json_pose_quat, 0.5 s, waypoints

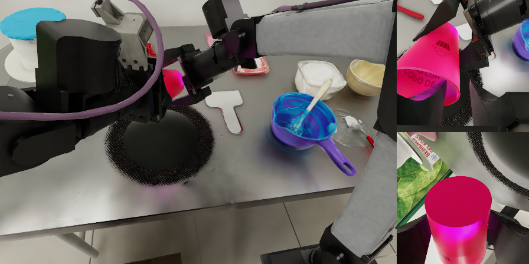R 382 -31 151, 26 71 -65, -66 -36 -66, 72. L 310 -25 189, 75 -55 -37, -51 -84 21, 32. Camera -15 -19 502, 59 -16 -79, -17 -98 8
{"right": {"position": [0.382, -0.031, 0.151], "rotation": [0.416, -0.823, 0.385, 0.037], "gripper": 0.072}, "left": {"position": [0.310, -0.025, 0.189], "rotation": [0.235, 0.810, -0.164, 0.512], "gripper": 0.032}}

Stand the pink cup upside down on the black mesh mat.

{"right": {"position": [0.384, -0.030, 0.151], "rotation": [0.412, -0.833, 0.368, -0.002], "gripper": 0.055}, "left": {"position": [0.270, 0.009, 0.217], "rotation": [0.248, 0.812, -0.182, 0.496]}}
